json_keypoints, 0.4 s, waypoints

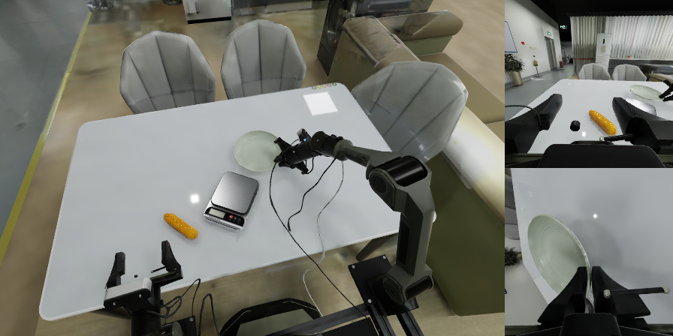R 473 -114 50, 39 42 -82, -58 -58 -58, 5. L 181 308 198, 100 8 -2, 8 -100 -5, 83. Camera -26 92 784, 55 -11 -83, -20 -98 0
{"right": {"points": [425.6, -164.7, 148.3, 480.3, -106.9, 57.6, 465.7, -121.4, 43.0]}, "left": {"points": [61.3, 298.9, 200.8, 184.9, 257.1, 195.5, 176.9, 359.7, 200.6]}}

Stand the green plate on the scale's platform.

{"right": {"points": [426.4, -168.1, 162.8, 481.0, -110.7, 72.1, 469.6, -122.0, 60.2]}}
